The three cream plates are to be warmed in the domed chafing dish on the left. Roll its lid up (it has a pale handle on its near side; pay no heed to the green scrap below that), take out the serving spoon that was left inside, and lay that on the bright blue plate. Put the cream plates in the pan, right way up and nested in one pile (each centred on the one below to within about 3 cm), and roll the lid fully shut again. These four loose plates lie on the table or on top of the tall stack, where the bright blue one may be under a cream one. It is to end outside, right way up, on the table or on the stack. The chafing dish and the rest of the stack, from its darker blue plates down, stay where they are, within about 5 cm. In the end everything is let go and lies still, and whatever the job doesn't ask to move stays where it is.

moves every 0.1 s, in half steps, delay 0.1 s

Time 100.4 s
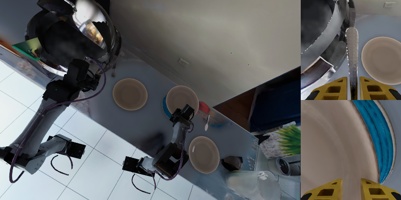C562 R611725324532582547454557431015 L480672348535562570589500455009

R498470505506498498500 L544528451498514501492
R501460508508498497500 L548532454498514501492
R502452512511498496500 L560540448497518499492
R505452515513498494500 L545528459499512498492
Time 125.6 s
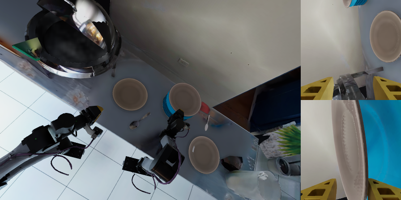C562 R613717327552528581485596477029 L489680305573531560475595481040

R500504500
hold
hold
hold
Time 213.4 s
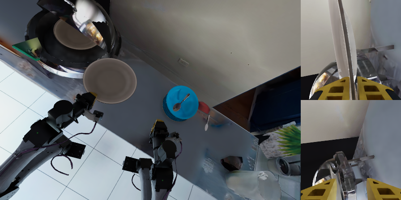C562 R557672295506534594498594466029 L478668322553528580484596477004

R501518496490500501500 L408506517487462505497
R501514496490500501500 L409508519489462504497
R501512497492500501500 L428512512489470504497
R499510498494500500500 L431514513491470503497
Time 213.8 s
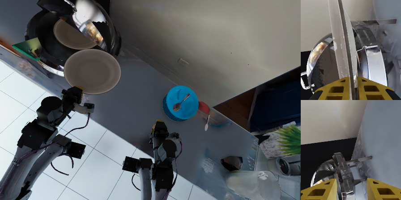C562 R557673295506536593497593464029 L463666327532529590490596473004

R499508498 L429512516490468501497
R499504498 L437512513492472501497
L433510519492470501497
L431514526490468501497
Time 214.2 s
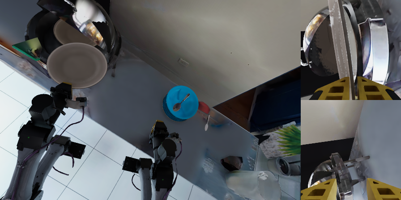C562 R557675295506538592497592462029 L452664330516528594494596472004

L438514528489470499497
L448514545491476499497
L455508560494478500497
L452504576497478499497
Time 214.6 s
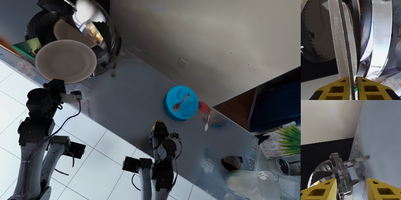C562 R557675295506538592497592462029 L444666335504533594498594467004

L466500586500484500497
L478498590502490499497
L489494591
L492490564504496501497
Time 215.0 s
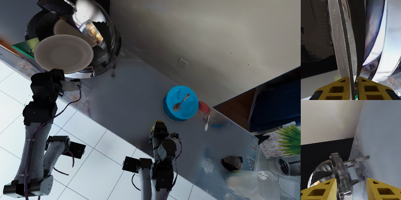C562 R557675295506538592497592462029 L440671351500538592499592462004

L494484563506498500497
L498484568504500501497
L500492587
L502500567
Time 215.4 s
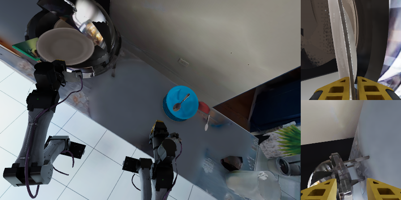C562 R557675295506538592497592462029 L440669360500537593499593463004

L503506564499502498497
L503500569499502498497
L505496587500504500497
L506500568
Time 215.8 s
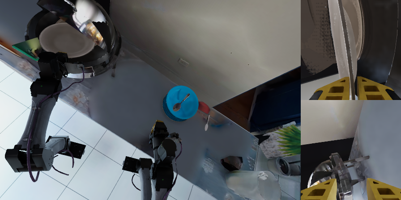C562 R557675295506538592497592462029 L440670372500538592499592462004

L508506565497506499497
L508508567497506499497
L510506585497506499497
L509510564
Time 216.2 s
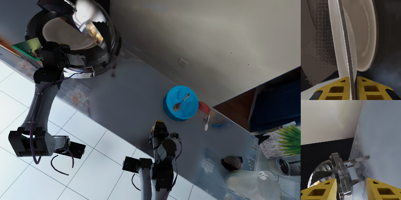C562 R557675295506538592497592462029 L440670384502538592498592462004

L508524561496504499497
L509530556493506498497
L511530562493506498497
L509530552493506498497
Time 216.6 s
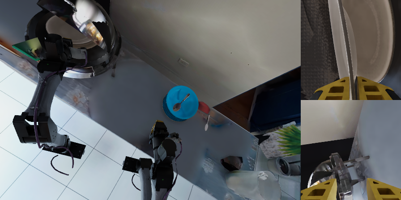C562 R557675295506538592497592462029 L440673394503540592498592460004

L509536531494504500497
L507536514494502500497
L507536508494502500497
L506542506493502498497
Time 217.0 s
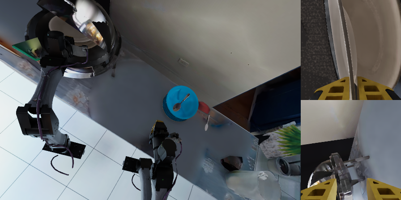C562 R557675295506538592497592462029 L441676399504541591497591459004

L506550506491502499497
L508558504489502499497
L507566502487502498497
L506572500485502499497
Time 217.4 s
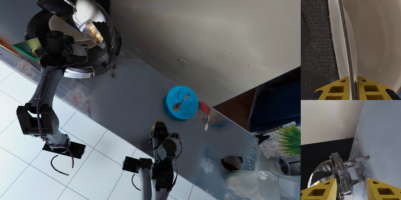C562 R557675295506538592497592462029 L441675400504539592497592461004

L506572500483502500497
L506564500485502499497
L508558497487502498497
L508554497487502498497
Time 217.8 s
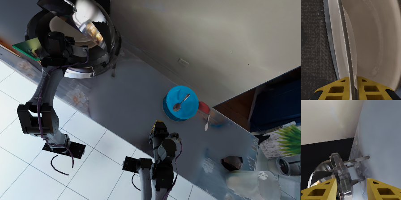C562 R557675295506538592497592462029 L441678401504540592497592460004

L508554497487502498497
L507552496487502498497
L507548496487500498497
L505536496491500499497
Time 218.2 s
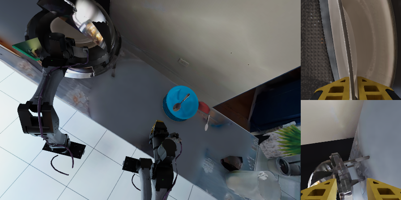C562 R557675295506538592497592462029 L441680401505541591497591459004

L505534496489500498497
L504532494489500498497
L504530494489500498497
L504530494489500498497
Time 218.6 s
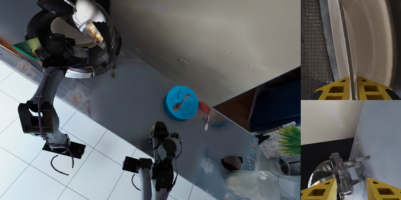C562 R557674295506538592497592462029 L441680401505540591497592460004

L502528495489500499497
L502526493489500499497
L502524493489500499497
L500522494491500499497
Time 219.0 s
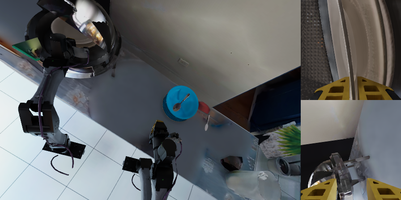C562 R557674295506538592497592462029 L441681401505541591496591459004

L500522494491500499497
L500520494491500499497
L500518494491500499497
L498514494493498498497
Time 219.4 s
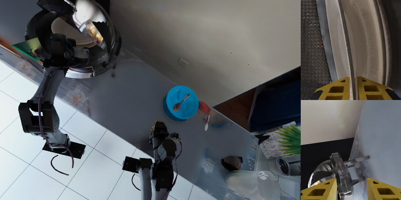C562 R557674295506538592497592462029 L442682401505542590496591458004

L498512494
L499510496
L497508497
L497506499
L497506499
L497504499
L497504499498500501515
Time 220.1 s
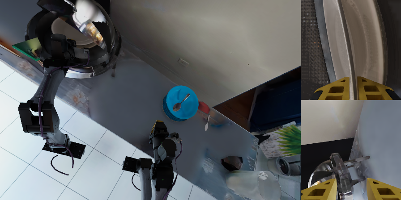C562 R557674295506538592497592462029 L442683401505543590497590457004

L497504499498500501515
L498500501501500502512
L499496503
L499496503
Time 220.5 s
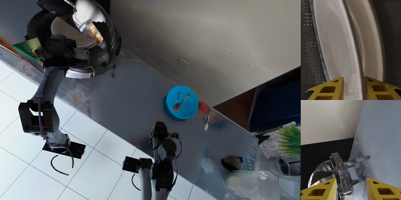C562 R557674295506538592497592462029 L442684400505546589498589455017

L499496503
L497496499492500503500
L498498494484500503500
L497496492476500504500
L497502491470500504500
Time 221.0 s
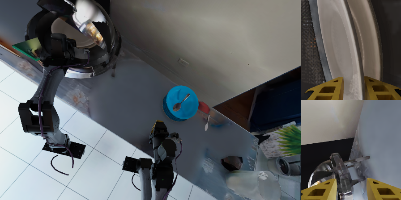C562 R557674295506538592497592462029 L442684399505549587498587451018

L496494476468500505500
L495482461468500507500
L493446437481500507500
L490412421494500506500
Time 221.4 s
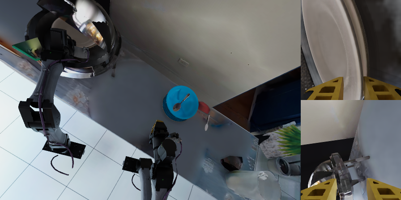C562 R557674295506538592497592462029 L442686394506567574498574433018

L478372425523496507500
L478364442534496507500
L470342445552494510500
L461340461563490510500
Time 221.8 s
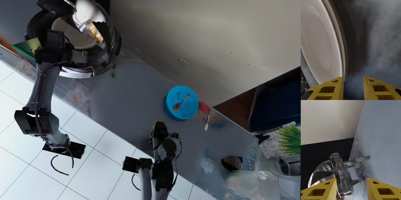C562 R557674295506538592497592462029 L442680384506569572498572431018

L448340465573484511500
L454350488570486512500
L451324500577484514500
L463338510568488513500
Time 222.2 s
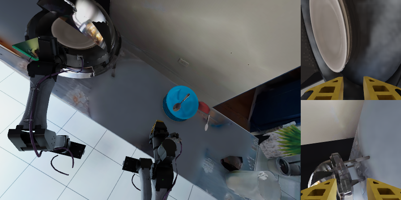C562 R557674295506538592497592462029 L438672376501558581500581442018

L467358509558490510500
L460340499565488511500
L463350498561488511500
L469356496556490510500
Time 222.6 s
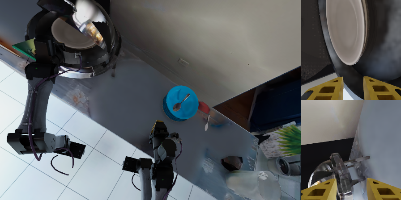C562 R557674295506538592497592462029 L435667377498551586501586449018

L463320504563488512500
L466334505557488512500
L469340502555488511500
L475352502552492510500
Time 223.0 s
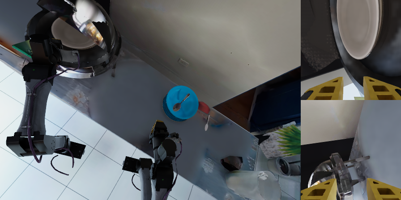C562 R557674295506538592497592462029 L433662378495545589501589455018

L465320508559488511500
L465322508559488511500
L468330507556488510500
L463320517555486511500
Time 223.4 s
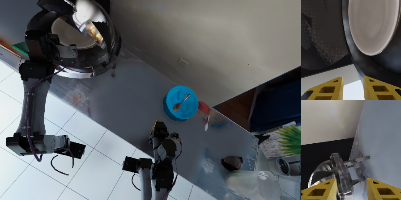C562 R557674295506538592497592462029 L431653379493537593501593463018

L467338516550488510500
L469348509548488511500
L463336509548486511500
L467342507546486512500
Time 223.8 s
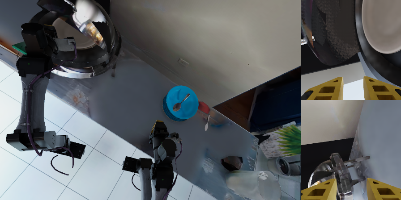C562 R557674295506538592497592462029 L430646383491532594501595468018

L469350502544488510500
L463360517542488511500
L456350545544486510500
L457356540544486510500
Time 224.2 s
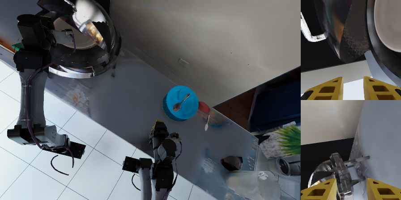C562 R557674295506538592497592462029 L428638388488527596501596473018

L460388537537488510500
L465408529533490510500
L467402533535492509500
L470402519535492509500
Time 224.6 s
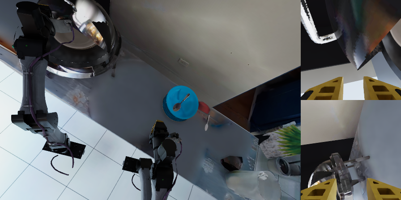C562 R557674295506538592497592462029 L425636398486524596501597476018

L472404512535492509500
L472404510535490509500
L470406517535490509500
L467410520536490511500
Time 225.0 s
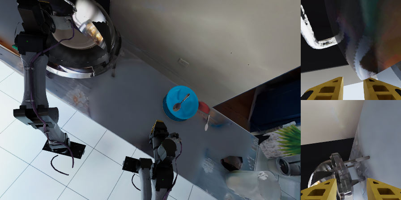C562 R557674295506538592497592462029 L424636402487524596501597476018

L469416515533490510500
L472420512531492510500
L475422515529492511500
L477426514529494511500
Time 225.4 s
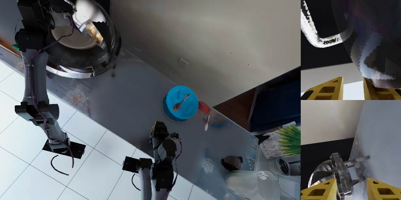C562 R557674295506538592497592462029 L422635405484522596502598479018

L479430513527494512500
L484434508527496510500
L486434507525496511500
L487436505525498511500
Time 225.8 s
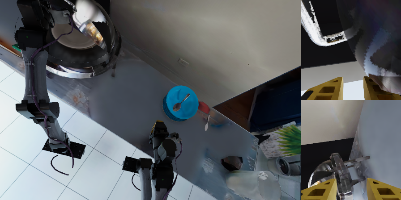C562 R557674295506538592497592462029 L421634406483520596502598480018

L487436505525498511500
L489438504525498511500
L489436504525498511500
L489438504525498511500
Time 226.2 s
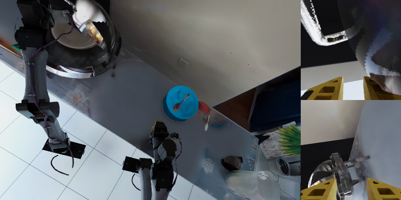C562 R557674295506538592497592462029 L421634407483519597501598480018

L492440501522498509500
L495442498522498507500
L495444498522498507500
L496446495521500505500
